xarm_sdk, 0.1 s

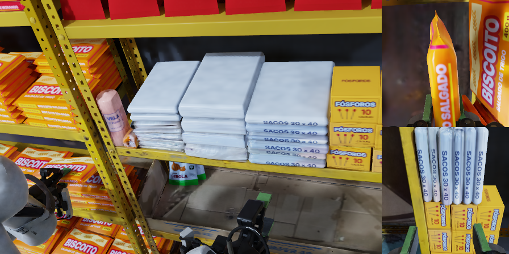R 275 -70 380, 98 -19 -10, 10 -1 99, 62. L 502 584 192, 96 -8 -28, -28 0 -96, 24. Camera -251 -203 1042, 72 33 -62, 25 -95 -20
right.set_servo_cartesian([275.0, -70.3, 380.2, 95.8, 0.7, 79.3])
right.set_gripper_position(577)
left.set_servo_cartesian([502.4, 584.0, 192.0, -106.4, -1.1, -94.2])
left.set_gripper_position(229)

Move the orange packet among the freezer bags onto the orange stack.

right.set_servo_cartesian([274.9, -70.5, 380.3, 95.8, 0.7, 79.3])
right.set_gripper_position(579)
left.set_servo_cartesian([536.3, 583.5, 187.9, -106.7, -1.0, -94.0])
left.set_gripper_position(1)
